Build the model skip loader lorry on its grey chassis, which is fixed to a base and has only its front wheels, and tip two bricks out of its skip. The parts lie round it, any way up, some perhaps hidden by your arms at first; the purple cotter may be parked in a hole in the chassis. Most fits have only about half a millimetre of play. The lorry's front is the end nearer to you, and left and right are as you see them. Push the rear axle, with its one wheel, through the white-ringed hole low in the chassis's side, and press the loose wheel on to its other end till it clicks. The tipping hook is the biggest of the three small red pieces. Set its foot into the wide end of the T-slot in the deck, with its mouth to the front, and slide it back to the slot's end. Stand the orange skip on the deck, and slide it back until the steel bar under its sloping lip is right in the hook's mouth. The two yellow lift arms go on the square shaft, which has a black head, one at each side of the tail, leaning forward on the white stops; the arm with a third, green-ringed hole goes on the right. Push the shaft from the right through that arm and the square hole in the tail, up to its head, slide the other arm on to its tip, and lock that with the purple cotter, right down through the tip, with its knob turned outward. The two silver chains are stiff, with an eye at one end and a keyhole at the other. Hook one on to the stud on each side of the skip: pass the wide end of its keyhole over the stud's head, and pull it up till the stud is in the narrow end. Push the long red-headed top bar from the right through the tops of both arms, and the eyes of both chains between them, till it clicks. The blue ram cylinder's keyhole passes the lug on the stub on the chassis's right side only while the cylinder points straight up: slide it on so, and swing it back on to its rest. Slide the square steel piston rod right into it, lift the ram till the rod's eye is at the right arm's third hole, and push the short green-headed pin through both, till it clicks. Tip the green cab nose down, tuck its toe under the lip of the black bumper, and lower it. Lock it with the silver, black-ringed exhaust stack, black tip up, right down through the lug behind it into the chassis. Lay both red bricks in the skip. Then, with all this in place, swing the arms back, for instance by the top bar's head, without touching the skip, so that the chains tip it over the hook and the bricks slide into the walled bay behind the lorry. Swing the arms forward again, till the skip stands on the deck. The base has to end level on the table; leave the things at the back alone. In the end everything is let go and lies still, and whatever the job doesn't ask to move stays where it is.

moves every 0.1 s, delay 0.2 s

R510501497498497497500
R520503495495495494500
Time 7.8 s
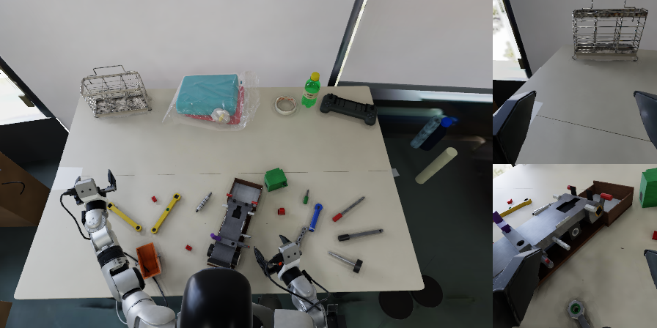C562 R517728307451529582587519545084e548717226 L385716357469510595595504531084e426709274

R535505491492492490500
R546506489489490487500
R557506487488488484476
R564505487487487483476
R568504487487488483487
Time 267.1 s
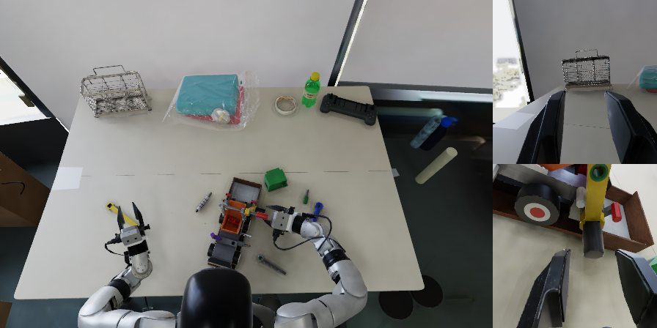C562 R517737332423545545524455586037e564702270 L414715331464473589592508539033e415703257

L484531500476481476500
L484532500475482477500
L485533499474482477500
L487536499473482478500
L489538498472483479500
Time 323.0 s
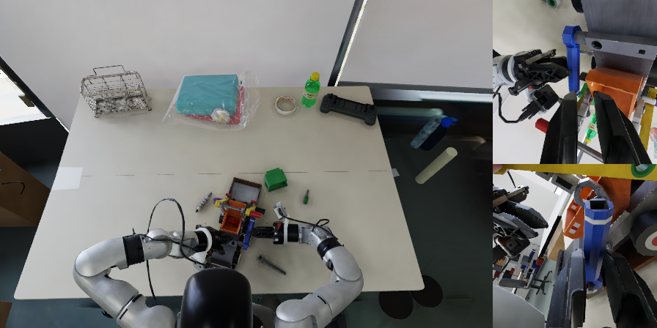C562 R504730315401512505513586549016e561698278 L491721309563571532426543551014e420673279

R501504502489500503490
R501504501488500503490
R501505501488500503490
R501505501488500504490
R501505501488500504490
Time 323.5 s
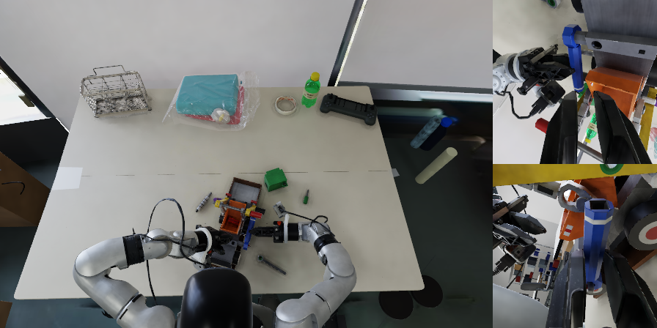C562 R504732316400509503509593535016e558700281 L491721309563571532426543551014e420673279

R501503500492500502490e494507502
R501502500496500500490e497505499
hold
hold
hold
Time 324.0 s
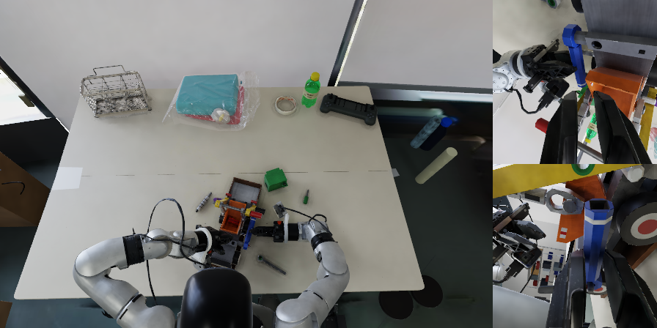C562 R504733316400506502506597525016e555702282 L491721309563571532426543551014e420673279

hold
R500501500499500500514
R500501500499500500511
R500500500500500500508
hold
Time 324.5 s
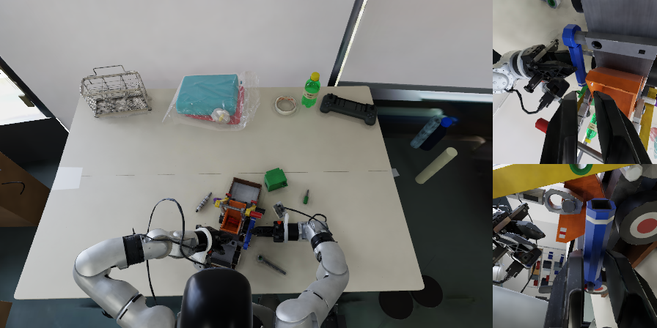C562 R504733316400506502506597523022e555702282 L491721309563571532426543551014e420673279

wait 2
R512499500
R524498499
R526502491508498489500
R522504485517495479500
R512505479522492473500
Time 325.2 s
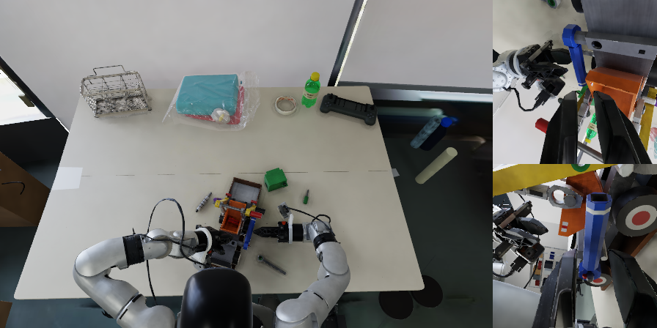C562 R509733316400507502508597524026e557701281 L491721309563571532426543551014e420673279

R504505479524491472500
R503505477528490468500
R504506475532488463500
R504505473533487462500
R504505474533487462500
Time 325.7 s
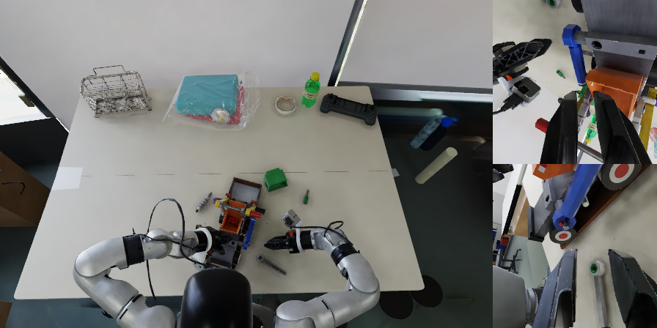C562 R517736306413549502542571556026e568689271 L491721309563571532426543551014e420673279

R503504477529489467500
R502503481526490472500
R502502486520492479500
R502502490515494484500
R502502494508497490500
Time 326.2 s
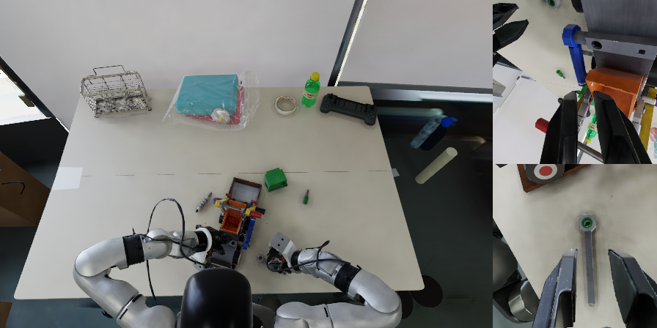C562 R520739295446582520553514584026e572676261 L491721309563571532426543551014e420673279

R503502497504499495500
R503502499
R502502499
R501502499
R501502499
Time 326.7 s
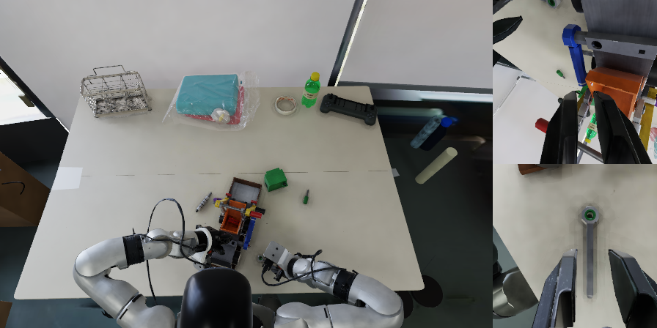C562 R521739294454585527550499586026e572675260 L491721309563571532426543551014e420673279

hold
hold
hold
R497507502
R494512504
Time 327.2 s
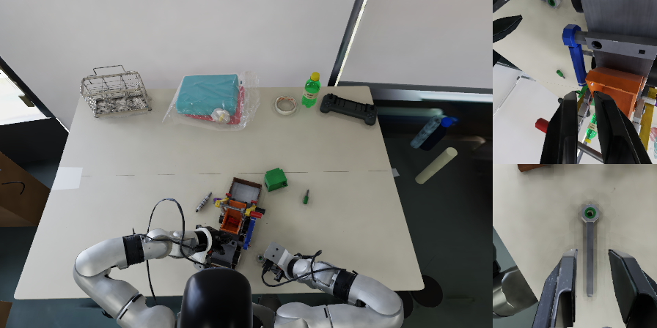C562 R521739293455585528550499586026e572675260 L491721309563571532426543551014e420673279

R494515505
R498513505
R498510505
R500507504
R499506504
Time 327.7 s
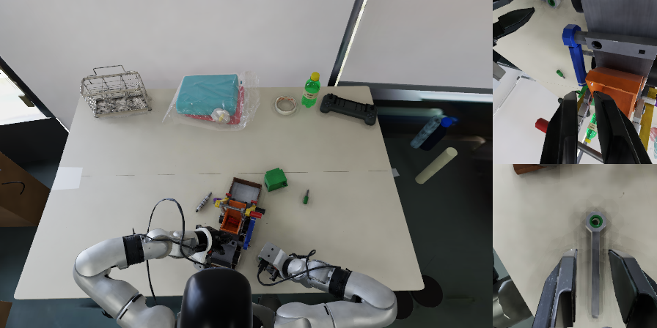C562 R518744294454584527550500587026e572682263 L491721309563571532426543551014e420673279

R499506504
R497506504
R498506504
R499504503500500499474
R501502502500500499474
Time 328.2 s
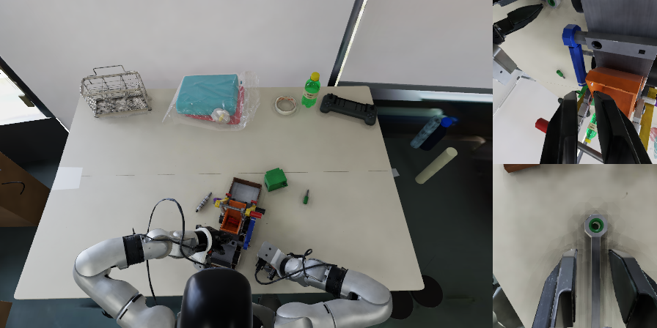C562 R517747295454585527550500586026e571685264 L491721309563571532426543551014e420673279

R500500502500500500488
R500500501500500500494
R500500501500500500494
R500500501500500500494
hold
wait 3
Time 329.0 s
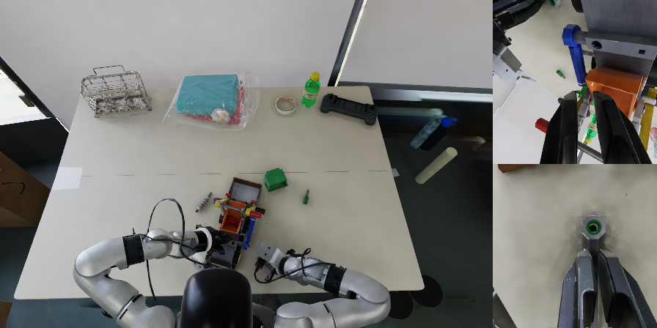C562 R517748296454585527550499586007e571686265 L491721309563571532426543551014e421673280

R500489500 L503498502500493500500
R500478500 L506496504499486500500
R499467509498505510494 L510493504497479499500
R497463518495509521494 L511492506496476499500
R497466530493515530494 L510491506496474499500
R497469536493517534494 L509491508496474499500
R499473539493518535494 L506492507497477499500
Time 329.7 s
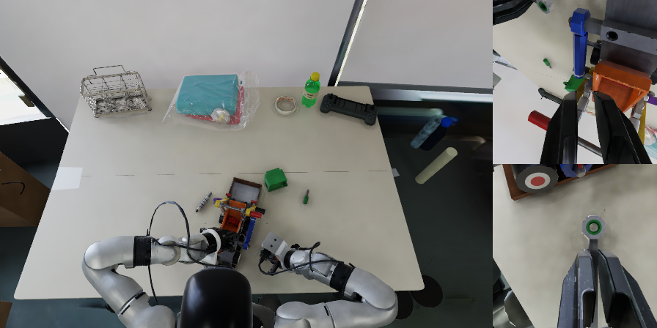C562 R517738300446580527556510582007e571680263 L494719311554572544416543532014e424674284

R501474541493519536494 L504493507498480499500e520511514
R502476543493520537494 L501495505500488499500e511509507
R504477545492522538494 L501495505501494498500
R505479548492523541494 L499495504
R507480551491524543494 L500497502
